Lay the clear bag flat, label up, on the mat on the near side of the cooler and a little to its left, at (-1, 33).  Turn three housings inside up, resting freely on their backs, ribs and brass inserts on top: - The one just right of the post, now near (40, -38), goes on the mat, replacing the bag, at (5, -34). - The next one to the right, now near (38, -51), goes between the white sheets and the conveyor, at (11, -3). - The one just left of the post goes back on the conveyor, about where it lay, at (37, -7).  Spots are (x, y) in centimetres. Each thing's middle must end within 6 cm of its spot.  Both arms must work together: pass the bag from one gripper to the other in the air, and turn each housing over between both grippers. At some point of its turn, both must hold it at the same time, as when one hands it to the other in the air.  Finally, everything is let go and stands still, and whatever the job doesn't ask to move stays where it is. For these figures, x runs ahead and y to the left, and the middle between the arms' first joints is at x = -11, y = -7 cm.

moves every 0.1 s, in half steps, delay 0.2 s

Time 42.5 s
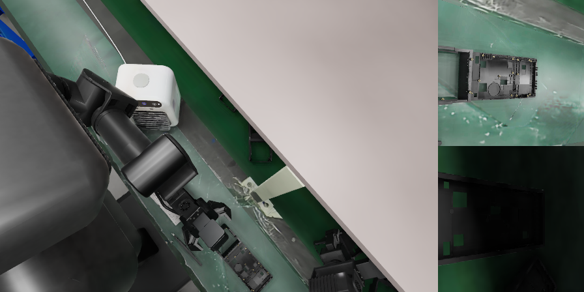C575 R581692232549579537545513412076e495625159 L494686240544577454430497429100e412639318

R434480489522490504490 L482492507478490493500
R434480489522490504490 L481492509478490493500
R432482488521490505490 L484490508478490493500
R434480489521490505490 L481492506478490493500
R434480489521492505490 L482492507478490493500
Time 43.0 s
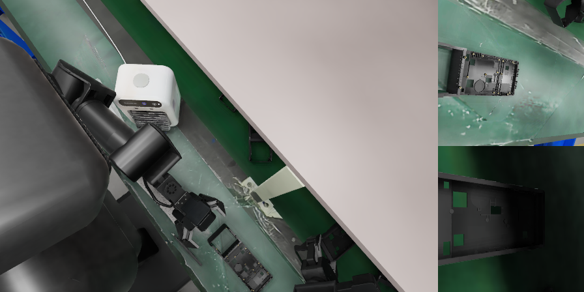C575 R565685232542570557553533422076e481619149 L491682241554563444436488425100e398638323

R433480490521492505490e440478481 L481496509479490495500
R433480490521490505490e442478485 L482496507479488495500
R437478491524490505490 L481496506478490493500
R437478491522492504490 L481496506478490493500
R435480490521492505490 L481498509479490495500
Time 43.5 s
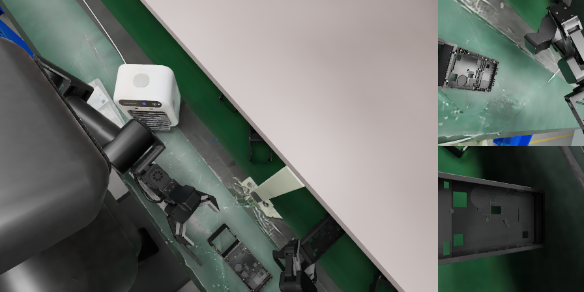C575 R548679231532557575558551436076e468613143 L488679242563546438441477423100e385635324

R434480492522490507490 L481496506479490495500
R437480491521490505490 L482498507479490495500
R434480492521492505490 L481498506478490493500
R433478493524492505490 L481498509478490493500
R433480493522490507490 L480498507479490495500
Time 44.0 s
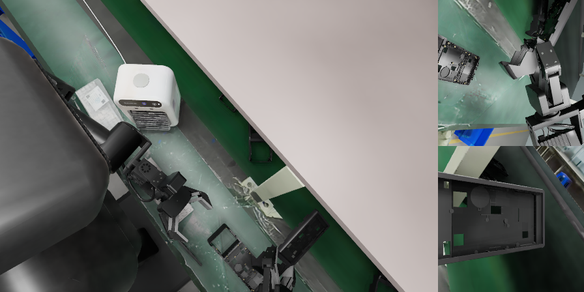C575 R532672230523541588561565454076e458607141 L485676244572528436446466423100e376633323

R436482493521490505490 L481498506480490493500
R435480494521490505490 L482498504478490493500
R434480496522490507490 L482500504478490493500
R434482499525490506490e469494509 L484498505478490493500
R434484502525490506490e473498510 L481498506478490493500
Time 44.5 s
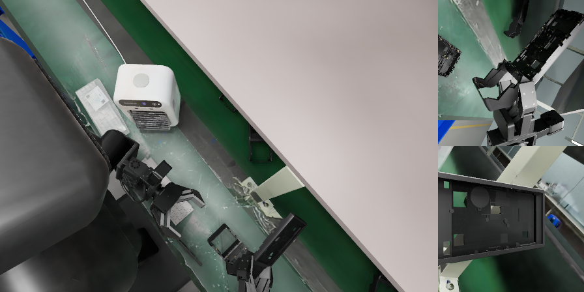C575 R516665229512522597562575475076e450602141 L481674246579510439449455427100e371632318

R437484508527490507490 L482498507479490492500
R435484514527488507490 L482500504478490493500
R438488524530488507490 L484500505478490493500
R442488535532488506490 L482500504478490493500
R450494545532486506490 L484500505479490492500
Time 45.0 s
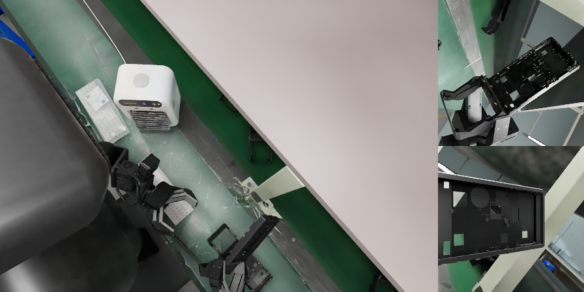C575 R499660232501497600559581502076e446604144 L477673248584492446451444433100e369634310

R455496551532486506490e518550526 L482500504479490492500
R465500558531488505490 L484500505478490493500
R470504562531486505490 L482500504478490493500
R476506564529488504490 L482498504476488492500
R482508566526488504490 L482498504476488492500
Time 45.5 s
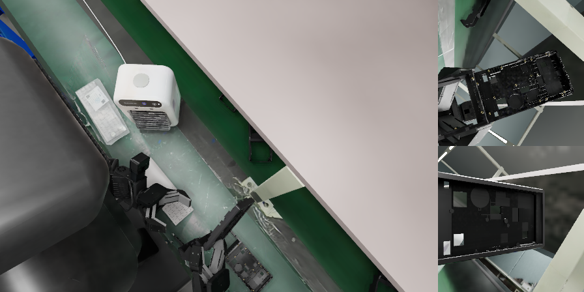C575 R487659244490469594552579532076e448615151 L473672251587476457452435441100e369636301

R487506552519492504490e531546535 L484496501473488490500
R493504537515494503490e532530521 L486496502471486489500
R494504518507496500490 L508494486478488493500
R499500509 L525492476487494498500
L527490480492496497500
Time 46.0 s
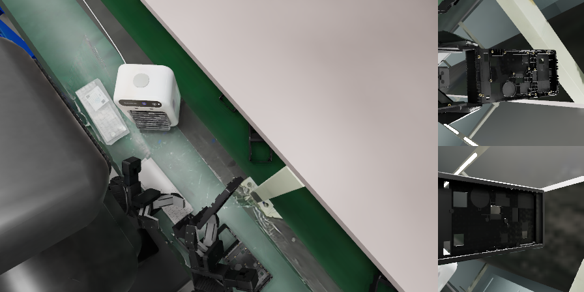C575 R484660254485454588547574547076e453625158 L470671251588461473453427451100e371637290

Re516500492 L522492487
Re520498490 L521492491
L519492494
L518492493
L513492492
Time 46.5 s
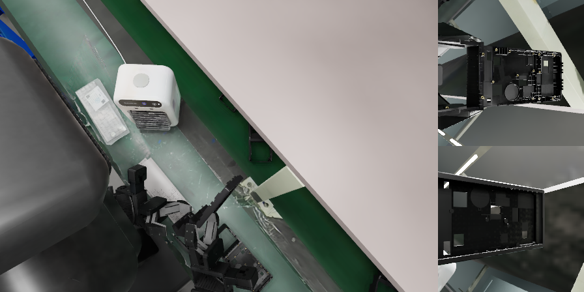C575 R484660254485454588548574547076e455625158 L475669248588459476453426452100e375638285

L512490494
L514490495
L514490495
Re515500493 L509494494498500499460
Re515498493 L505496496498502499460e510504510
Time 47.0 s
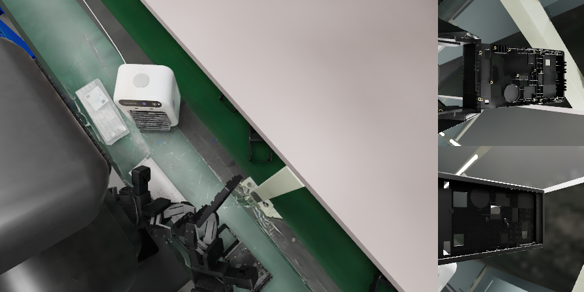C575 R484660255485454588548574547076e456625157 L478668247588459476453426452100e376639285

L502498497498502499460e507504510
L501496496501502498460
L500496497501500498460
L500496497501500498460
L500496497
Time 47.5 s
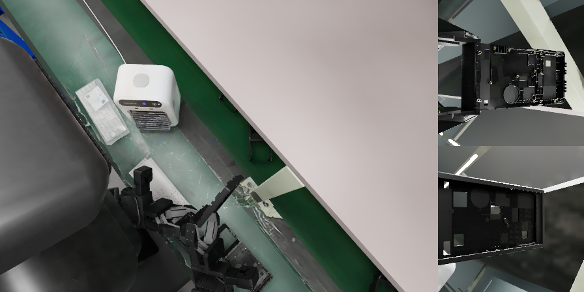C575 R484660255485454588548574547076e457625157 L479668247588459476453425453075e377640286

L500496497
L500496497
L501498498
L501498498
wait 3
R500502500500500500525
R500502500500500500525
R504500488500500500521
R509496477501502498507
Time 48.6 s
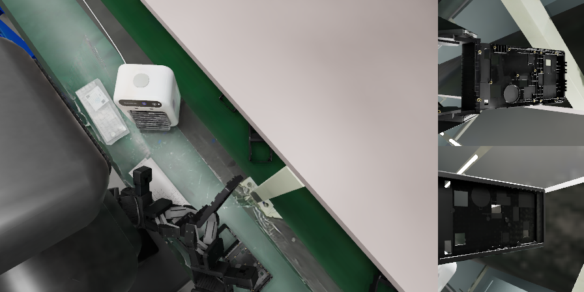C575 R483660255485454588547575547093e457624156 L479667247588458476452426453075e377639286

R512496457 L495506506504502505490
R514494443 L492512511510502510490
R514496436 L482520521521504515490
R514496436 L477526528527506520490
R514496451 L472530534531508522490
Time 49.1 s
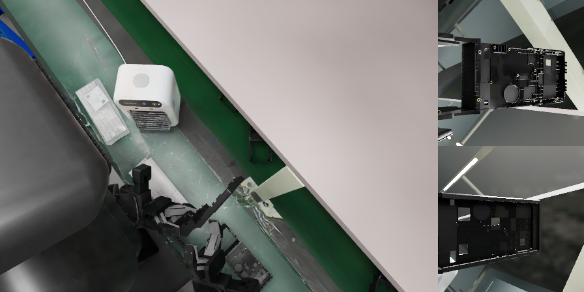C575 R485659245485454587547574547100e458622153 L478669248590466472456427448075e374638291

R512498464 L472528534531508522490
R507496480 L472526534532508521490
R506498492 L474526535532508521490
R505496496 L477526538531508522490
R505496496 L477524538531506522490
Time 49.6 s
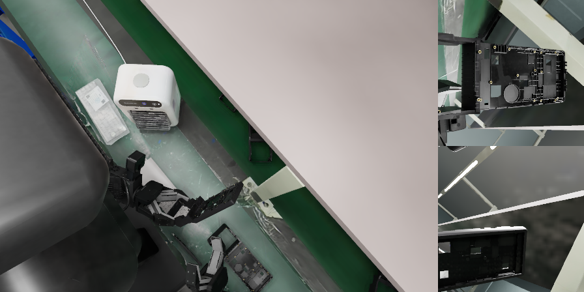C575 R486660237485455588547575547100e459618149 L471677256591494460466436431075e365632309

R505496496 L479522539532506521490
R505496496 L479522539532508521490
R507496498e512498494 L483520540532508521490
R507496498e515498493 L485518541532508521490
L486516539532506521490
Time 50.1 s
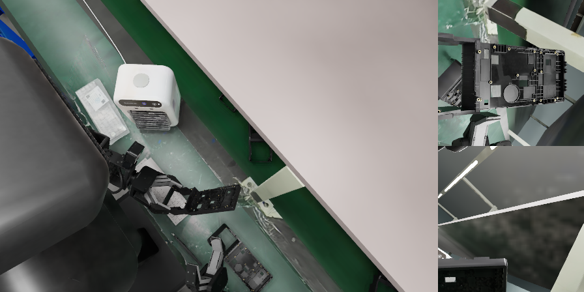C575 R487659237485454588548574547100e459618149 L466684264587525457473451417075e360622324

L488516541532506521490
L489516539532508521490
L492516541532508521490
L494514542530506520490
L494512542530506520490
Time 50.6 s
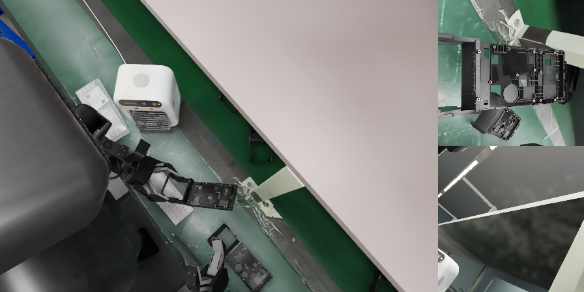C575 R487659237485454588548574547100e460618148 L462690273575554462475471408075e360615334

L494516542532506521490
L496518542532506521490
L496522539529506518490
L500522534522506514490
Re511498495 L500520527517504510490
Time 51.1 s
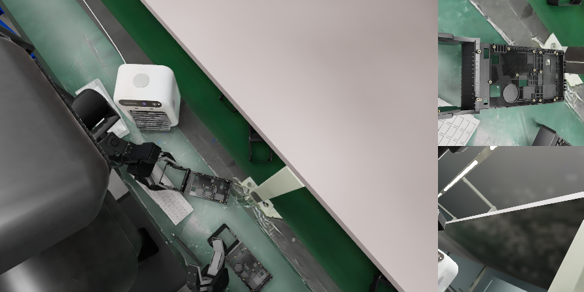C575 R487659237485454588548574547100e461618148 L459696283560576477473492404075e363613339

Re512498494 L501518518511502505490
R497502500 L502516511
L497520510503500502490
L497518508505500504490
L496512505
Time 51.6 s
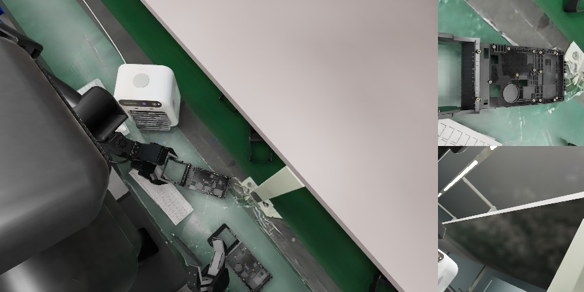C575 R487659237485454588548574547100e462618148 L458701288556581482471499404075e366615339

L499512504
L498514506
L498514503
L498510503500500500525
L497504500500500500525
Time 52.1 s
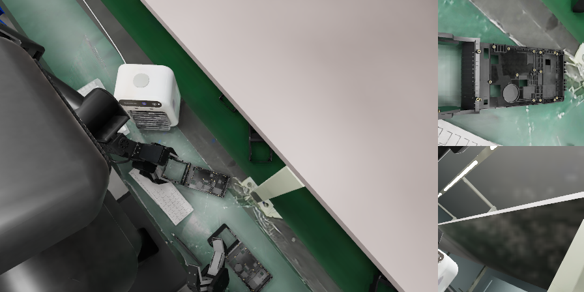C575 R487659237485454588548574547100e462618148 L458704289555582483471500404075e366616339

L497502500500500500522
L497502500500500500506
hold
L497502500
L497502500
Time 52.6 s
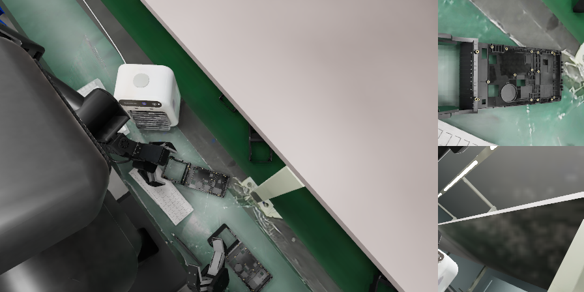C575 R487659237485454588548574547100e462618148 L458704289555581483471500404099e366616339

L497502500
L497504500
L497504500
L497502500
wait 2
L496492502
L494480501
L495458504499496502500
L498440503499494502500
L522440504494484505500
L543446502490472510500
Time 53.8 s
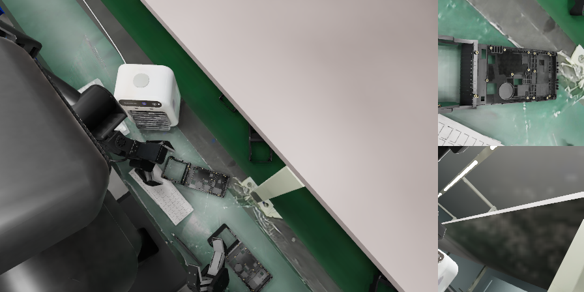C575 R487659237485454588548574547100e462618148 L457697289555582483473499404099e366616339

L563458502490468507500
L570470499488468506500
L569484501489466509500
L572488500489466509500
L570492499489466509500
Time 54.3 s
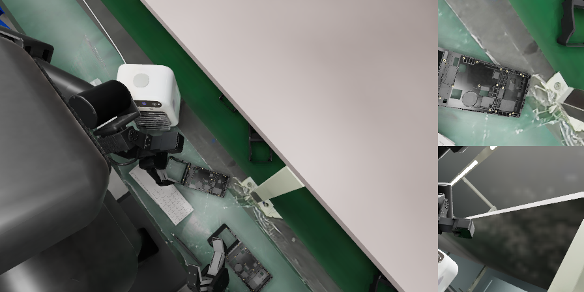C575 R487659237485454588548574547100e462618148 L469688289549586489500487401099e373624334

L570496499489466509500e552556436
L567498500487466508500e552550436
L564498497486464509500
L560502502487464511500
L564502504487464508500
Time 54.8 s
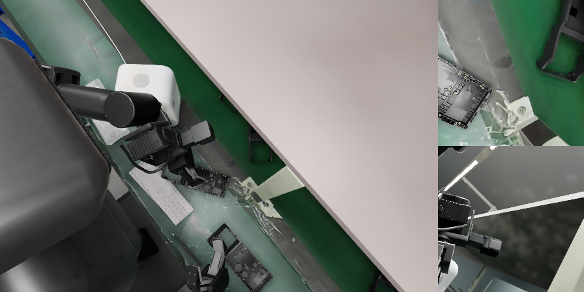C575 R487659237485454588548574547100e462618148 L485688288544590494532479408099e386637320

L562502510487464508500
L559504511489466509500
L558504515489464509500
L558504515487464508500
L557506520488464506500e552502496
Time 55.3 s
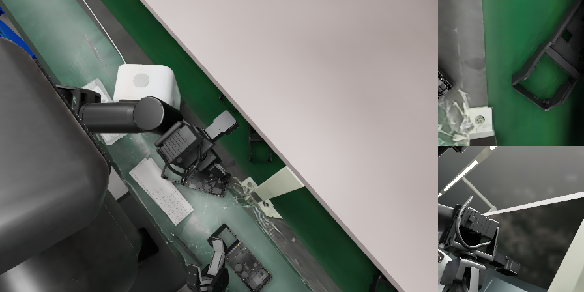C575 R487659237485454588548574547100e462618148 L499689291538593498560474425099e399642310

L555508523490464507500e551498508
L553510529491466508500
L552510528490466507500
L549512531491466506500
L544512532494468505500e544490515
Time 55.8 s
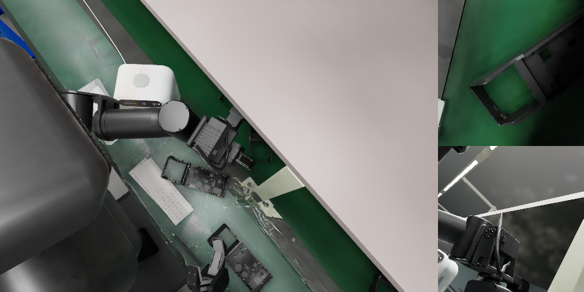C575 R487659237485454588548574547100e462618148 L513691297532595499582472451099e411642307

L531508522495478504500e532488531
L525506523498484503500
L522506521496484505500
L520504517496486502500
L517504515496488502500e519488529
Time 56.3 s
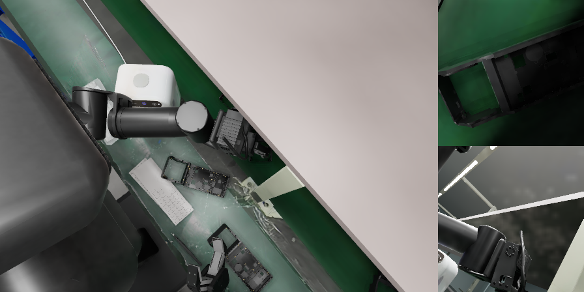C575 R487659237485454588548574547100e462618148 L521693303528596501592473470099e419641308

L513504512498488503500e517486537
L509502514503494502500
L508502509502496501500
L508506509499494502500
L513504509497492500500e515488526
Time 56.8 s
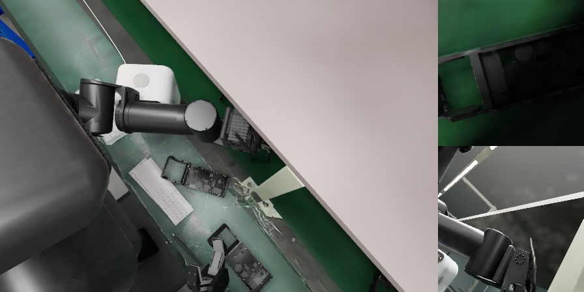C575 R487659237485454588548574547100e462618148 L524694305527596502594474478099e423639312

L510502510497492500500e514484535
L503500512
L501500506
hold
hold
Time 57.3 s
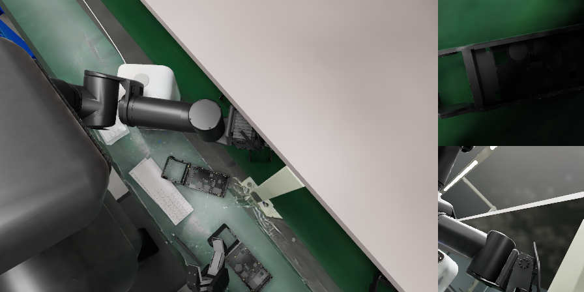C575 R487659237485454588548574547100e462618148 L526694306526596501595474482099e426637315

L500502510500496503495
L503500520502494504495
L510496537502490507500
L515494553504484508500e532474534
L518496563506480509500e539468538
L520498571510484510500
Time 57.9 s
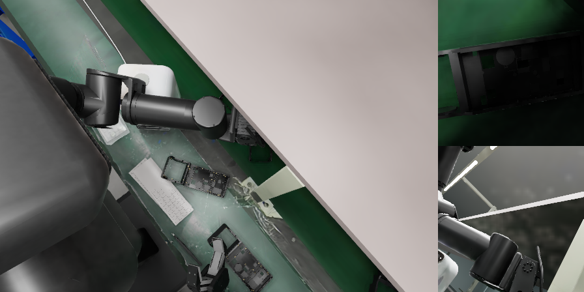C575 R487659237485454588548574547100e462618148 L527695312521598503597479490095e429635317

L517518555507488508500
L516534539504490505500
L511550523500494503500e531480505
L510554510e529482504
L506544512
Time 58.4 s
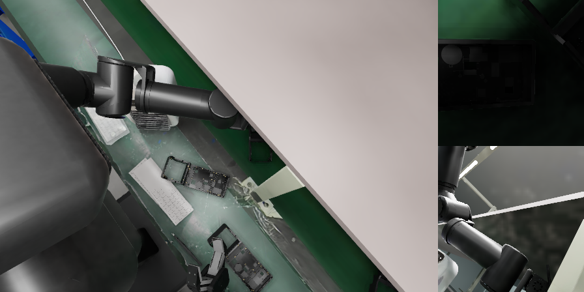C575 R487659237485454588548574547100e462618148 L531702324516598509599484500095e437630320

L506536505
L506526499
L503520500
L503510500500500500460
L501504498500500500460e507492508
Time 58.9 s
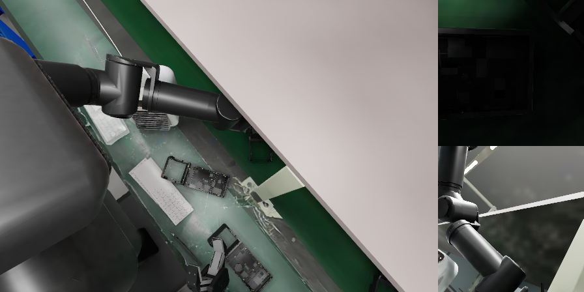C575 R487659237485454588548574547100e462618148 L532710326515598510599485500095e442628320

L502500497500500500460e504492508
L500498503502502501468
L499500502500500500468
L500500500500500500468
L498492499
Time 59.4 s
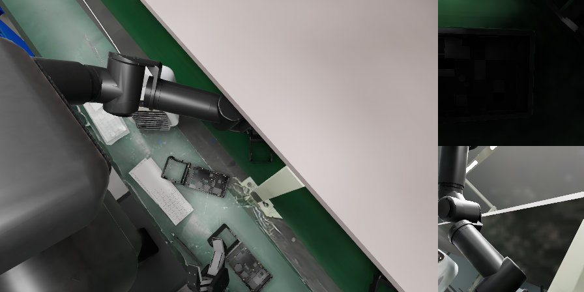C575 R487659237485454588548574547100e462618148 L532711326515598510599485499077e442627320

L496484495
L493470492
L490462493
L492456494
L492456494e486492532
